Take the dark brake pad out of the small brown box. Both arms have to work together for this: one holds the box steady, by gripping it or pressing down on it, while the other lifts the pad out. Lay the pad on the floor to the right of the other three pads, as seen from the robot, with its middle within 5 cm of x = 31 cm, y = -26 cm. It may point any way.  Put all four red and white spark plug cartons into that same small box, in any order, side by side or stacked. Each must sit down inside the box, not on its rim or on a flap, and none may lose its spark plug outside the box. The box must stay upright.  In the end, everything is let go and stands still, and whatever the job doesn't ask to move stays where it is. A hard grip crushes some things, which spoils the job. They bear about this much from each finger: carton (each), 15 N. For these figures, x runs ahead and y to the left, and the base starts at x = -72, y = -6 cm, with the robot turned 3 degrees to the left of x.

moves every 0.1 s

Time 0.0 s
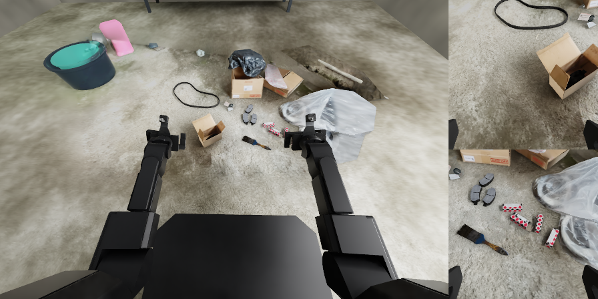C559 R577631351509554583599487497099e580607233 L439631352491555583598518499099e432607235

R500507500e500507500 L500507500e500507500 B500500501
R499516499e500515499 L500513501e500514500
R499522498e499521499 L500520501e500521500
R499528499e500526499 L501525501e500526500
R499531499e500530499 L500530500e500530500
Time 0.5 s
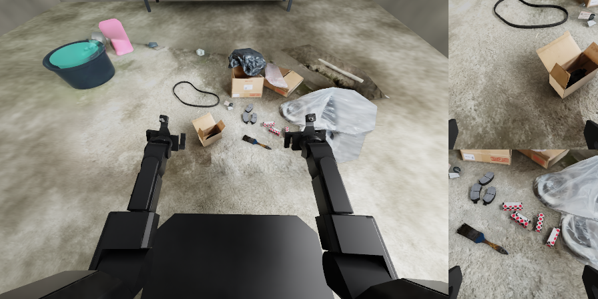C559 R572629351509554583599487497099e575605233 L434630352491554583598518499099e427605235

R499535499e500534499 L500533500e500534500
R499540498e500538499 L500538500e500538500
R500544497e500542499 L501541499e500542501
R499544497e500546499 L501541499e500546501
R499543497e500550499 L501541499e499550501
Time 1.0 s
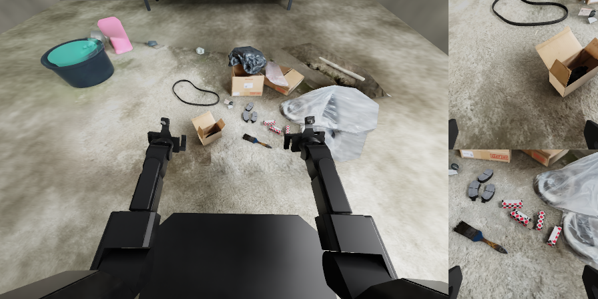C559 R581634349510553584599487497099e583607231 L442635351492554584598518498099e436607233

R497544497e501554499 L501541499e497553501
R497544497e502558499 L502541499e496557501
R498544497e503561499 L501541500e496561501
R498544498e503565499 L502541500e495565501
R497537498e504562499 L501534499e494561500
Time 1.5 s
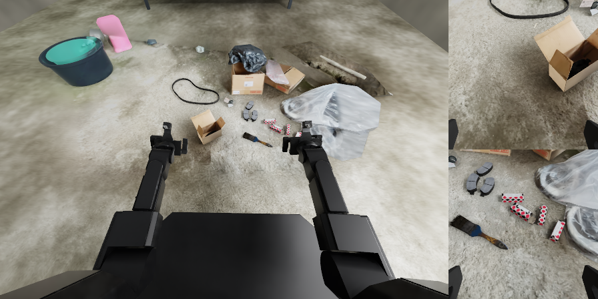C559 R577642349509554584599487497099e578610231 L438643350491554584598518499099e433609233

R497529498e505559499 L501525500e492558500
R496529499e505563499 L501526501e492562500
R496526500e505560499 L501524502e492559500
R497530500e505564499 L501528501e492563500
R496527500e505561499 L501524501e492560500
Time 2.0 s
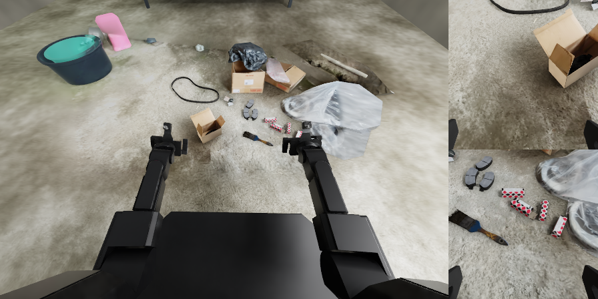C559 R577640351510554583599487497099e578608233 L438642352491555583598518498099e433608236

R497530500e505565499 L501528501e492564500
R497527500e506562499 L501525501e492561500
R496525499e506559499 L501522501e492558500
R496523500e506557499 L501520501e492556500
R496521500e506555499 L501519502e492554500
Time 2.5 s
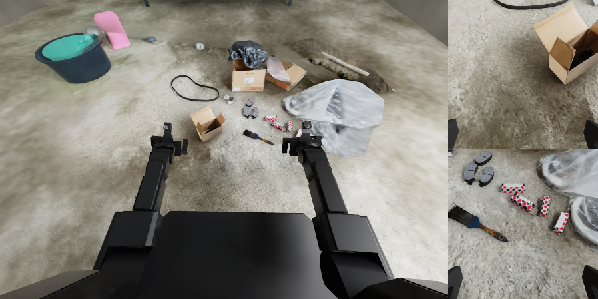C559 R578642350510556583599487497099e579609233 L439643352491556583598518499099e434609235

R497518501e506553499 L501517502e492552500
R497517501e506551499 L501517502e492550500
R497518501e506549499 L501516502e493548500
R497518500e506547499 L501516502e493546500
R497518500e505545499 L500516502e493544500
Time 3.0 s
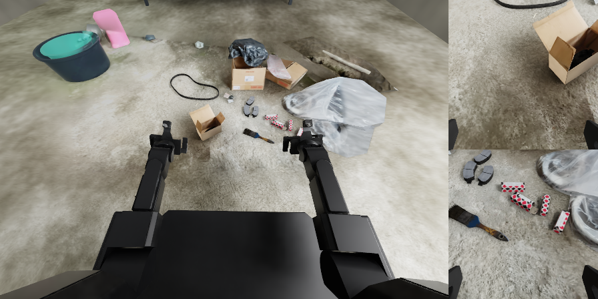C559 R578639349509555583599487498099e580609232 L439640350490555583598518500099e435608233

R496518500e505543499 L500516502e493542500
R496518500e504541500 L500516502e493540500
R496518500e504539500 L499516502e493538501
R496518500e504537500 L499516501e494536500
R496519500e504535500 L499516501e494534501
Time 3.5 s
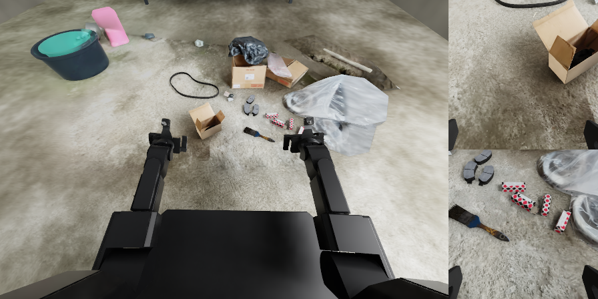C559 R575636351509555583599488497099e577608233 L437637352491555583598518500099e432608235

R497519500e504533500 L500516502e495532501
R497518500e504531500 L499517501e495531501
R498518500e504529500 L499517501e496529501
R498517500e504526499 L499515502e496526501
R500516500e504523499 L499515501e497523501
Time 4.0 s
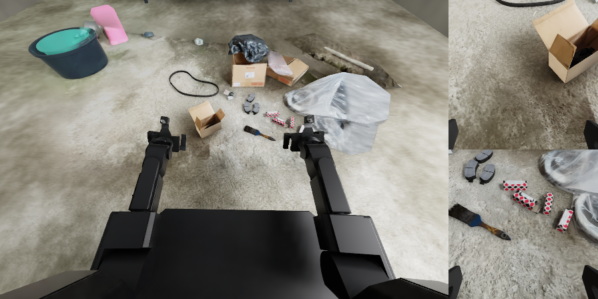C559 R574633348510555583599488497099e576608231 L437633350491555583598518499099e430607233

R500515500e503520499 L500513502e497520500
R500515499e502517499 L500513501e498517501
R500512499e503514499 L500510501e498514500
R500509500e502511499 L499507501e498511501
R500506500e502508500 L499504501
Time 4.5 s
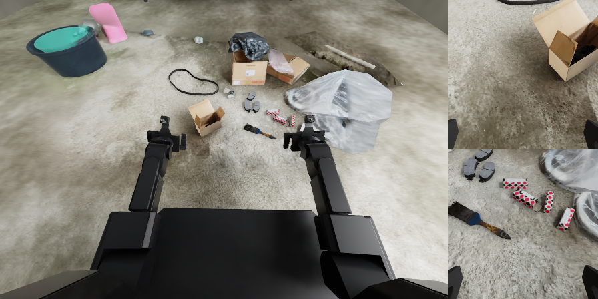C559 R576633346509555583599488497099e578608229 L438634348491555583598518499099e432607231

R500503499
L499498501
L499498501
L499497501
L499498501
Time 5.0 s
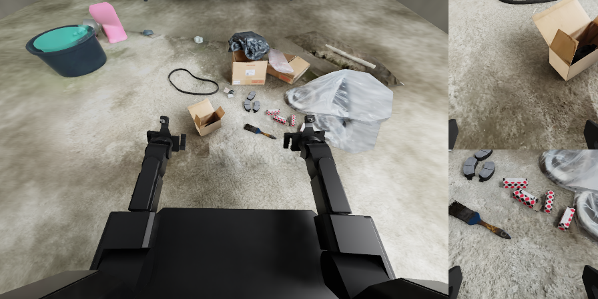C559 R576632346509555583599488497099e578608229 L438633348491555583598518499099e432607231

L500498501
hold
hold
hold
hold
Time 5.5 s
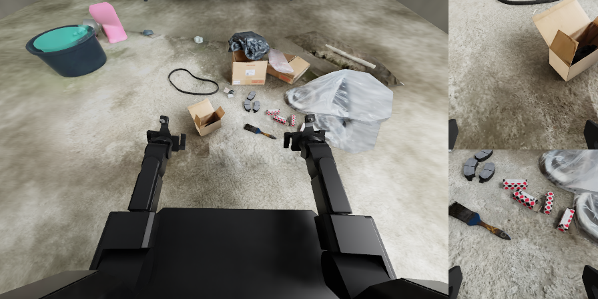C559 R576632346509555583599487497099e579608229 L438633348491555583598518499099e432607231

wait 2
B504498504
B509495509
B513493512
B516490514
B517489515
B517489515
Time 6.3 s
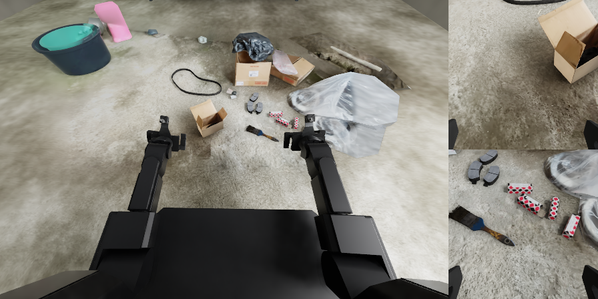C559 R577630351508555583599487499099e581606234 L439631351489555583598518501099e434606234

B518489514
B518489514
B518489514
B518489514
B517489515
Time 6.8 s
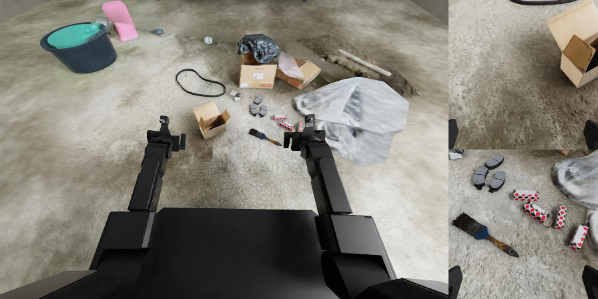C559 R576632349509555583599487498099e579608232 L438633350491555583598518499099e432607233

B517489514
B517489514
B517489514
B518489514
B518489515
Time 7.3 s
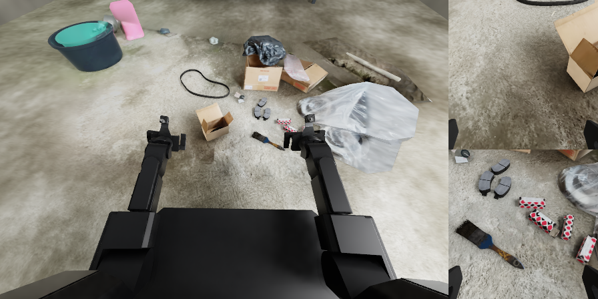C558 R579631355510555583599487497099e581607238 L441632358491555583598518498099e434606241

B518489515
B517489515
B517489514
B517489514
B517489514
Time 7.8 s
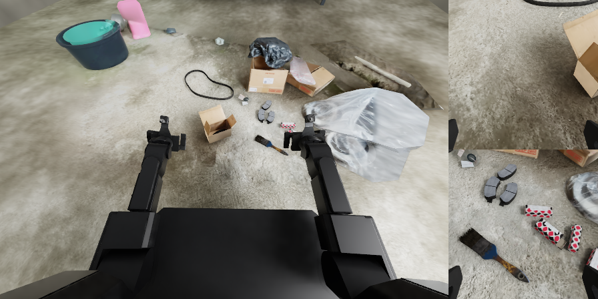C559 R578631351508555583599487499099e583607233 L441632350490555583598518500099e436606233

B517489514
B518489515
B518489514
B518489514
B517489514
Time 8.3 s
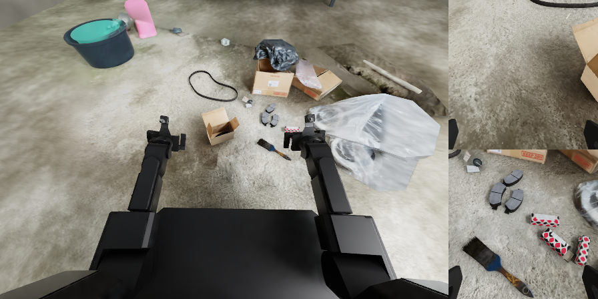C559 R576630351509555583599487497099e578606233 L438631353491555583598518499099e431605235

B517489514
B517489515
B517489515
B517489515
B517489514
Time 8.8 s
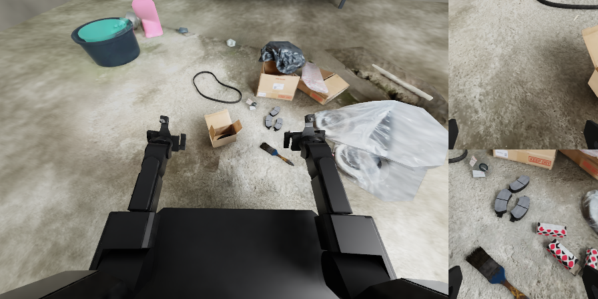C559 R579633344509555583599487497099e582609227 L442634346491555583598518499099e435609229

B517489514
B517489514
B518489514
B518489515
B518489515
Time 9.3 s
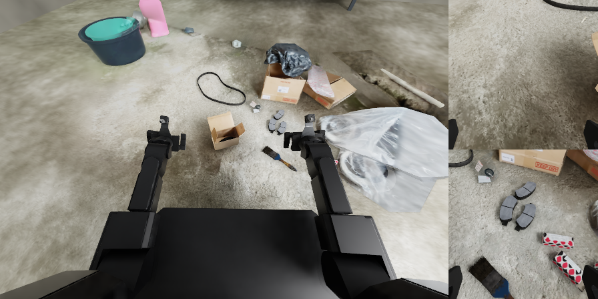C559 R575631349510555583599487496099e577607232 L437633352492555583598518498099e430607235

B517488514
B517488514
B517488514
B517489514
B517489514
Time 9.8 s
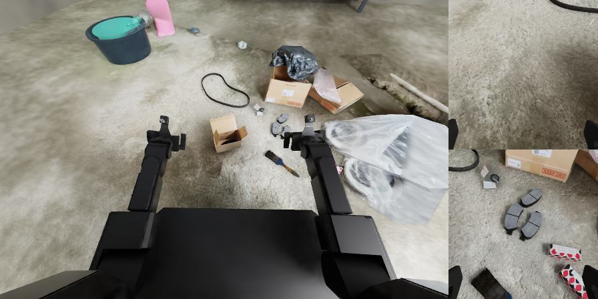C559 R578631349508555583599487498099e582607231 L441632349490555583598518500099e435606232

B517489515
B517489514
B517489515
B517489514
B517489514
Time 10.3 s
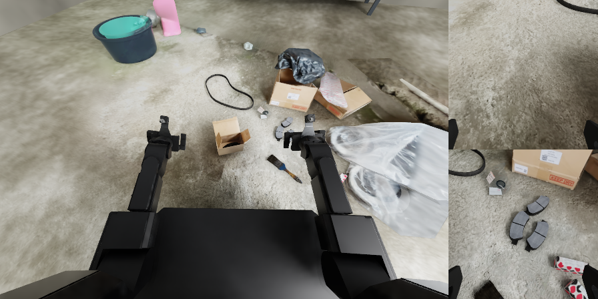C559 R576632346509555583599487498099e579608229 L438633347491555583598518499099e432607230

B517489514
B517489515
B517488515
B517488515
B517488515
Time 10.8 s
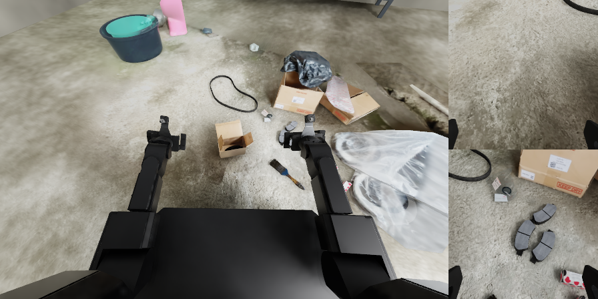C559 R577632349509555583599487497099e580608232 L440633351491555583598518499099e433608234

B518489514
B518489514
B517489514
B517489514
B517489514
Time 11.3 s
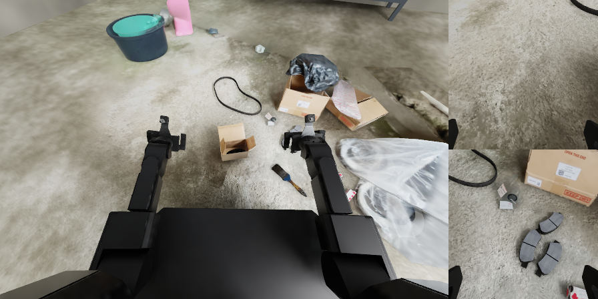C559 R576630352509555583599487497099e579606234 L439631353491555583598518499099e432605236

B517489514
B517488514
B517488515
B517488515
B517489515
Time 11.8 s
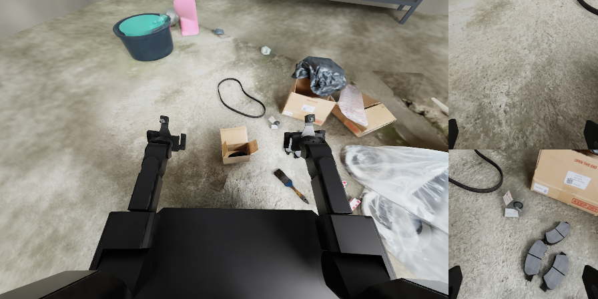C559 R580627349509555583599487497099e583603232 L443628351491555583598518499099e436602234

B517489514
B517489514
B517489514
B517488514
B517488514
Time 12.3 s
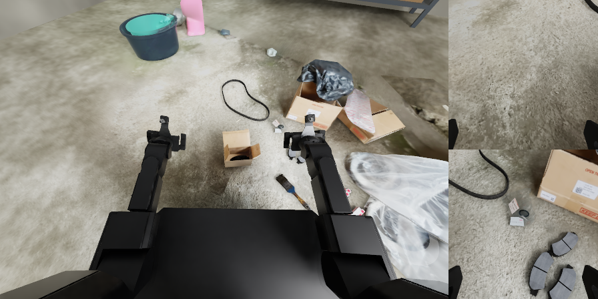C559 R579633348509555583599487498099e582609231 L441634349490555583598518500099e435608232

B517488515
B517489515
B517489515
B517489514
B517489514
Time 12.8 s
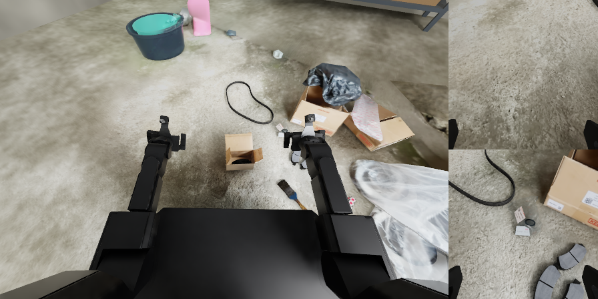C559 R577627347509555583599487498099e581603229 L440628348490555583598518499099e434602230

B517488514
B517488514
B517488515
B517488515
B517489514
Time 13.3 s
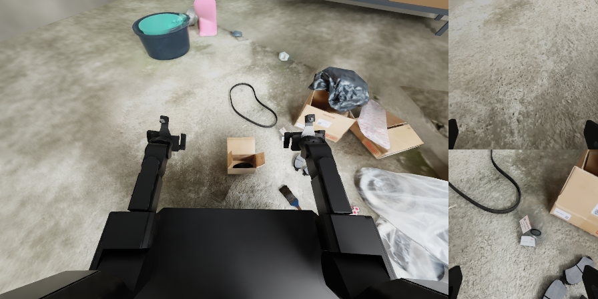C559 R571628348509555583599487497099e574604230 L434629349491555583598518499099e427603232

B517489514
B516489514
B517489514
B517489514
B517489515
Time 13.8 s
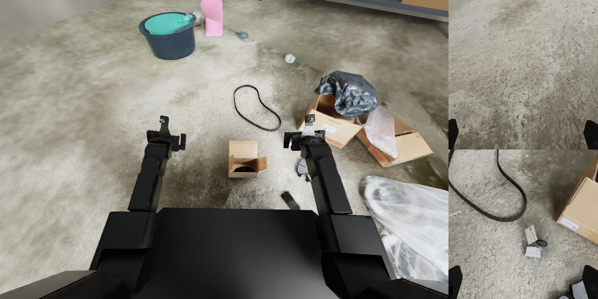C560 R574634345509555583599487497099e577610228 L436635347491555583598518499099e429609230

B517489514
B517489515
B517489514
B517489514
B517489514
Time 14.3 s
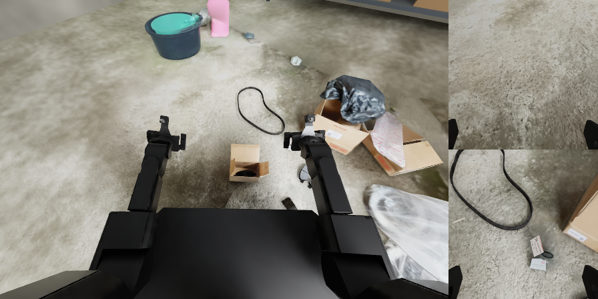C559 R574632348509555583599487497099e577608231 L437633350491555583598518499099e430607233

B517490515
B518490515
B514493510
B510495506
B505498503
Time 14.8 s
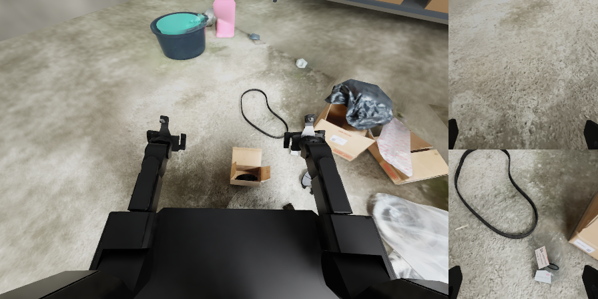C559 R577627350509555583599487497099e580603232 L440628352491555583598518499099e433602234

hold
hold
hold
R496502497497490499460 L510502496497510502460
R493503494494481498460 L519503493494519503460
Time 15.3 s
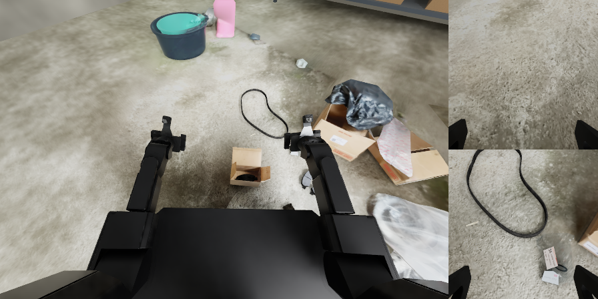C559 R574628349500557582599489508075e583602233 L444629351499557582598518488075e430601235

R498503490492473494460 L523502490493527506460
R496503488491467493460 L527504488492533507460
R495506488490466491460 L530504487491535509460
R496506492490466491468 L529501492492534509468
R495510491490466491487 L530502494493534509488
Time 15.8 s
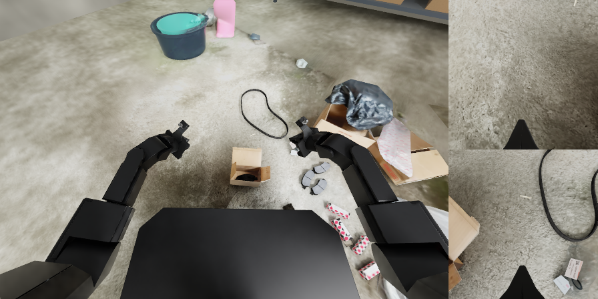C559 R567628342461571559573485567000e606590240 L461630343538570561569522431000e414593243

R498514490490467490500 L528509492493533511500
R497514489491467489500 L527511490494533512500
R497513491492467488500 L528511490495534512500
R498514491494467486500 L527511492497534513500
R498513491495468486500 L527511493498533513500
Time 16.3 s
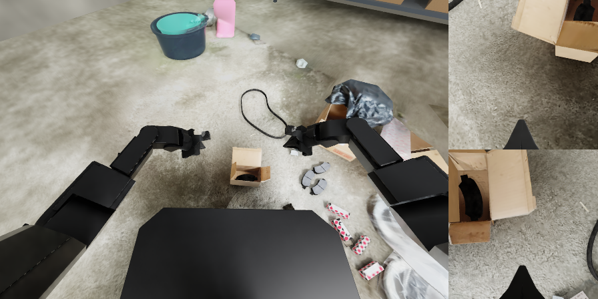C559 R561633335450584519513486598000e614576261 L478634335550583525508524403000e411583265

R496513488496467486500 L530510491499533513500
R496512489498467486500 L533510491500534513500
R495511489500466486500 L540509489502535511500
R495511488502465485500e492462543 L539510490504535511500
R494511486504464485500e489465539 L536512488505536512500
